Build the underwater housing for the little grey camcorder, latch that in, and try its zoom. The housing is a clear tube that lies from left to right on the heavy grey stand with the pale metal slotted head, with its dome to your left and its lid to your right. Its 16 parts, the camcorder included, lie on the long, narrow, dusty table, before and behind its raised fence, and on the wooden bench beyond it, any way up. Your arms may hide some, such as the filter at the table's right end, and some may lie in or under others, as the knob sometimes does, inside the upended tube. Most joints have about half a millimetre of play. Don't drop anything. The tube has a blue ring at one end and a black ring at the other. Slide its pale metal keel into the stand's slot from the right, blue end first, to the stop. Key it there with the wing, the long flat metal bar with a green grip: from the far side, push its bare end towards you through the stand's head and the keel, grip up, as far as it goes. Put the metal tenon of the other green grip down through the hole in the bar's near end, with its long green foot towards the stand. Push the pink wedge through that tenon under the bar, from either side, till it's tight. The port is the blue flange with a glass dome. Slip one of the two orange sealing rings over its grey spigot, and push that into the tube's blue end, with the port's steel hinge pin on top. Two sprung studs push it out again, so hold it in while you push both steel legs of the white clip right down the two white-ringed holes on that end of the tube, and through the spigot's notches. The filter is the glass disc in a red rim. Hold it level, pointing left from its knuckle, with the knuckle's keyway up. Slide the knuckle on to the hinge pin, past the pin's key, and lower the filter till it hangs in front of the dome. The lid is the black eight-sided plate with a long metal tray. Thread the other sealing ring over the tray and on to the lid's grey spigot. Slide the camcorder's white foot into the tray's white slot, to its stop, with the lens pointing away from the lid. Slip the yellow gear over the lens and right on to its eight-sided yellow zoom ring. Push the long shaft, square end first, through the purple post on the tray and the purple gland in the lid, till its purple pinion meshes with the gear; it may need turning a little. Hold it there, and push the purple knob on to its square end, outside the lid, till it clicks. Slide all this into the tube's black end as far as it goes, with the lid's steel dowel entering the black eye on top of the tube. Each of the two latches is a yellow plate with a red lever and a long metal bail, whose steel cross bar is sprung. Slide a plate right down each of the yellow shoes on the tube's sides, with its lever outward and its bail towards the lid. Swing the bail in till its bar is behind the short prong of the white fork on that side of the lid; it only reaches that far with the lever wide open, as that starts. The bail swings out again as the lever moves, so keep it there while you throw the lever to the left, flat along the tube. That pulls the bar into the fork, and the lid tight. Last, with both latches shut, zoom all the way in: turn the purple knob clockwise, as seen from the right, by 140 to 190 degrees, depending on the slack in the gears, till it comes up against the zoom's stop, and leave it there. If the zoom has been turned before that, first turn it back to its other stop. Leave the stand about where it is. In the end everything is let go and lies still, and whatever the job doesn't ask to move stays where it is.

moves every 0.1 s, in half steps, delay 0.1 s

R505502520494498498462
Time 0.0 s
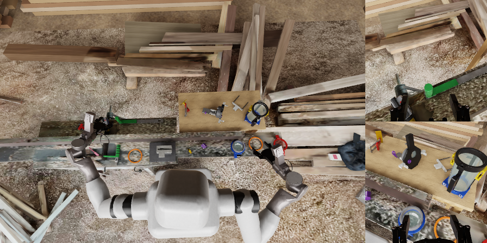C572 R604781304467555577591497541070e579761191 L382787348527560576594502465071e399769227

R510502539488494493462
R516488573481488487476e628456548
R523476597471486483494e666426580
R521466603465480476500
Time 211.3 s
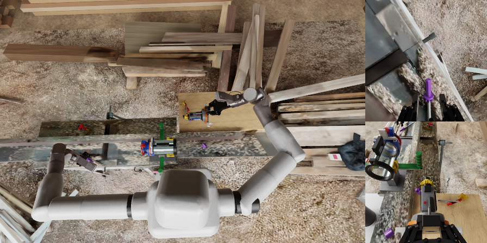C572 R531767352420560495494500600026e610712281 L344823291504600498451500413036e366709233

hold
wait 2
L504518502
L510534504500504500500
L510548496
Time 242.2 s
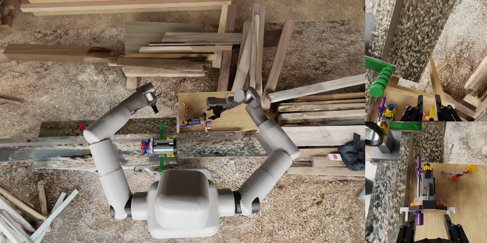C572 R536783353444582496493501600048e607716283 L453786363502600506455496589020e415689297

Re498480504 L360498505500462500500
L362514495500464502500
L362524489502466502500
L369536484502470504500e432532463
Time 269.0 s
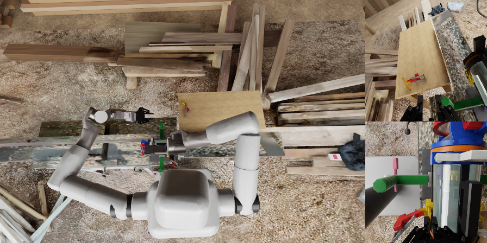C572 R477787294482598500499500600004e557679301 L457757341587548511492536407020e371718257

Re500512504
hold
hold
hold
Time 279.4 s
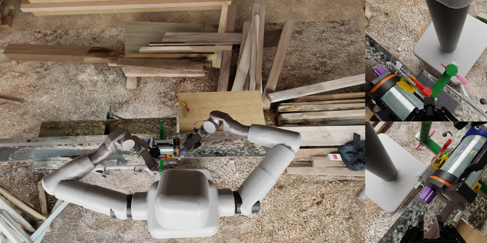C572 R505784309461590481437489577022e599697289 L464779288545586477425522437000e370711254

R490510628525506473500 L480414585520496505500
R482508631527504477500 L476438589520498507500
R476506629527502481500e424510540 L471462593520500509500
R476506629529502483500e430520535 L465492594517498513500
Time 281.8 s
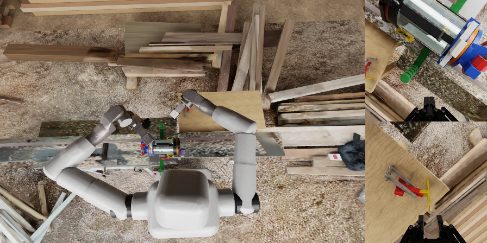C572 R503797384494592539430468564022e561707306 L448773330524597505421523443000e375702267

R497540514
R498526508
R498510506500500500478
R500504502500500500478e502512498
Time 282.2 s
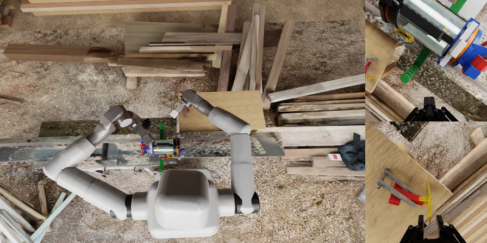C572 R502804387494592539430469564016e557712306 L448773330524597505421523443000e375702267

R500500500500500500490e506510498
hold
hold
hold
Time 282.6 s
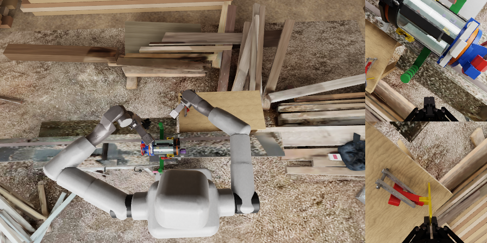C572 R502804387494592539430469564004e557713306 L448773330524597505421523443000e375702267

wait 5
R500474500
R500450500
R494430496504488500498
R493428484506476498498
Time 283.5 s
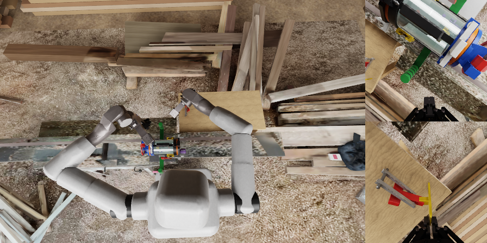C572 R502799386494592538429469563004e560710306 L448773330524597505421523443000e375702267

R486442463506454494498
R480456449508438490498e557468489
R481466445510432490498e553476489
R475468447508432492498
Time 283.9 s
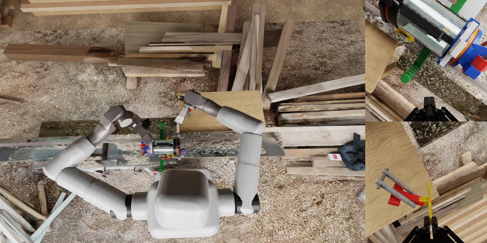C572 R499789377485591539410471531004e569702305 L448773330524597505421523443000e375702267

R474468453508434490498
R472470455510434490498
R472474453510432490498
R472476451508432490498e512492495
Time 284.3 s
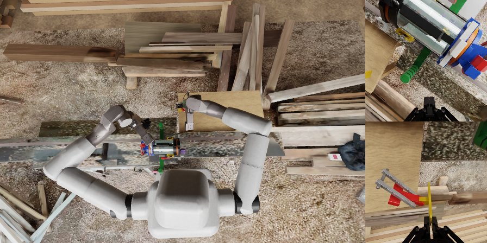C572 R493784367472590533405477481004e574697303 L448773330524597505421523443000e375702267

R471474447508434490498e510500496
R463474442508434492498
R463476432508432490498
R463472428508432490498
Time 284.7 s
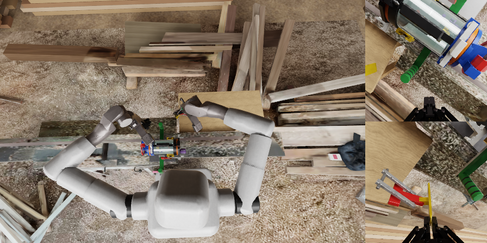C572 R487779355464591523425487435004e575695302 L448773330524597505421523443000e375702267

R462470416508432490498
R464468408508432490498
R465464398508434490498
R467464394508436490498
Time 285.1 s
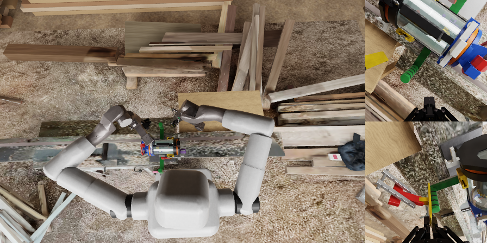C572 R480774337462592509466496406004e574689301 L448773330524597505421523443000e375702267

R474470409508450492498
R483478429506464492498
R492500460504478496498e482472493
R495520484502490498498e486488499
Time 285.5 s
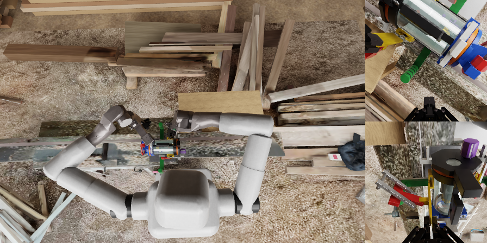C572 R475769320465594502498501400004e570682300 L448773330524597505421523443000e375702267

R504520496
R500506498
hold
hold
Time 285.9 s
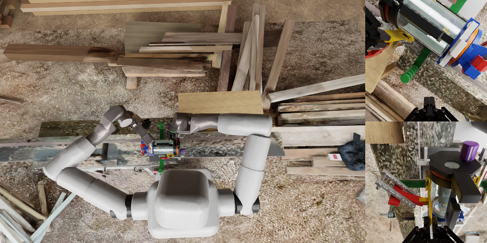C572 R475771318466594501501501400004e568680300 L448773330524597505421523443000e375702267

R500504500
R500508502498500500498
R500508502
R502508502
R500508500
R500508500
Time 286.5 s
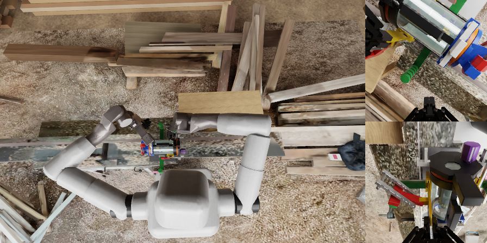C572 R475773318466594500501501400004e568681300 L448773330524597505421523443000e375702267

R500508500e494494498
R500508500e494492498
R502510502
R500506500
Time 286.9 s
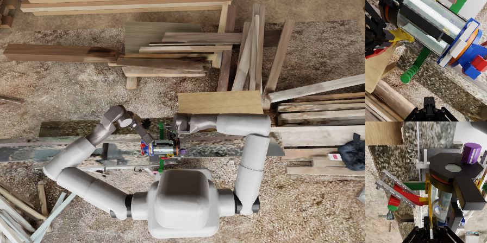C572 R475775318466594500501500400004e567681300 L448773330524597505421523443000e375702267

R500506500
R500508500
R500510500
R498510500
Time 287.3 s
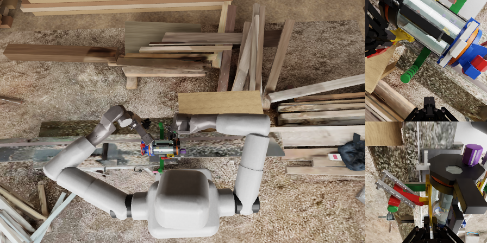C572 R475776319466594500501501400004e567681300 L448773330524597505421523443000e375702267

R498510500
R500510500
R500510500
R500510500
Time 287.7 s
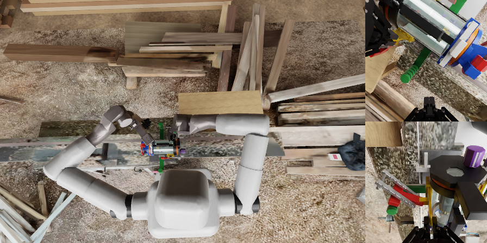C572 R475778319466594500501501400004e567682301 L448773330524597505421523443000e375702267

R498506500
R498506500
R500508500
R500510500
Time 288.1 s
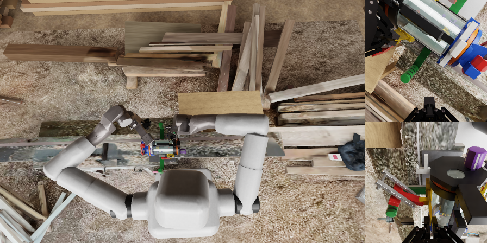C572 R475779319466594500501501400004e567683301 L448773330524597505421523443000e375702267

R500510500
R500510500
R498510500
R498510500
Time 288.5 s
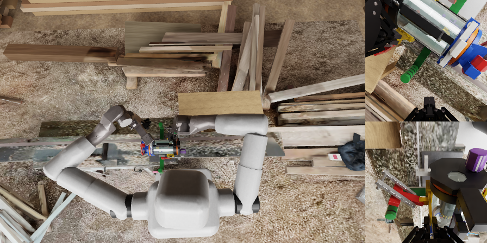C572 R475781319466594500501501400004e566684301 L448773330524597505421523443000e375702267

R500510500
R500508500
R498508500
R498508500
